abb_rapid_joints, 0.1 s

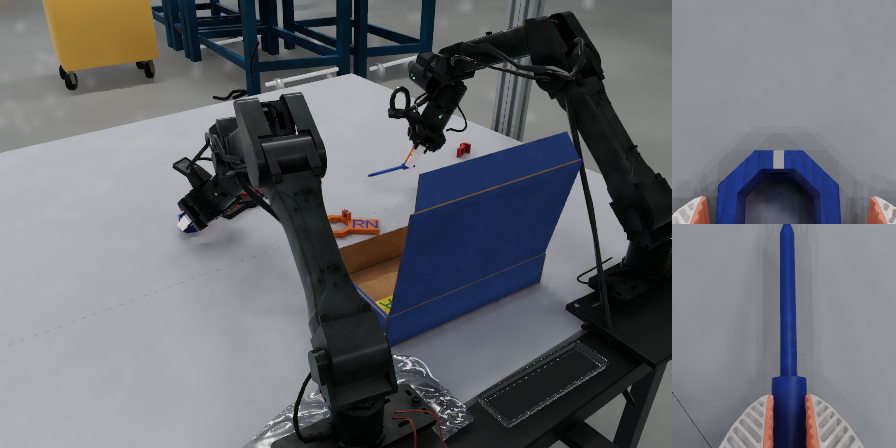R joints 1 136 113 -53 -22 -52, 516 -224 60, 22 37 -90, 82 -57 -4, 13. L joints -8 146 111 -18 -24 -30, 615 240 22, 63 31 -71, 45 -89 0, 63. Camera -404 589 625, 71 -48 -51, -56 -83 0
T_ROB_R: MoveAbsJ [1.4,136.3,113.2,-52.6,-22.0,-51.5], vmax, fine, tool0;
T_ROB_R: g_MoveTo 13.3;
T_ROB_L: MoveAbsJ [-7.9,145.9,111.2,-17.6,-24.5,-29.7], vmax, fine, tool0;
T_ROB_L: g_MoveTo 63.1;

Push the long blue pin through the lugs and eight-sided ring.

T_ROB_R: MoveAbsJ [2.7,139.4,117.5,-57.8,-29.3,-65.4], vmax, fine, tool0;
T_ROB_R: g_MoveTo 0.0;
T_ROB_L: MoveAbsJ [-7.5,146.2,111.6,-17.4,-24.9,-29.5], vmax, fine, tool0;
T_ROB_L: g_MoveTo 63.8;
